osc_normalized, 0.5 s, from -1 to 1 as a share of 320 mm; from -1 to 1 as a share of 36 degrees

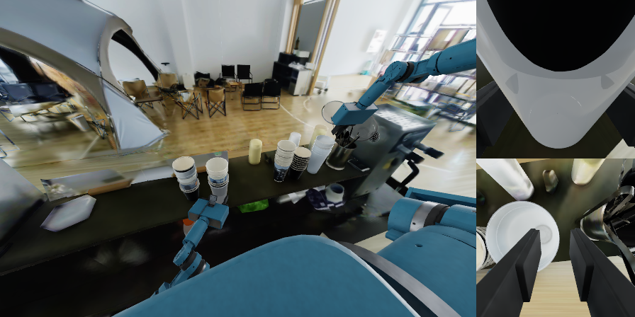R 472 -731 267, 34 -7 -94, -23 -97 -2, 24. L 498 -124 36, 74 -63 -25, -65 -76 1, 62. Base. Head -23 40. Camera 54 -24 645, 70 -31 -64, -39 -92 1

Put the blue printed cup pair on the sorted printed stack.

[0.005, 0.038, 0.014, 0.000, 0.007, 0.020, 0.17, 0.000, 0.000, 0.000, 0.000, 0.000, 0.000, -0.66, 0.000, 0.000, 0.000, 0.000, 0.000]
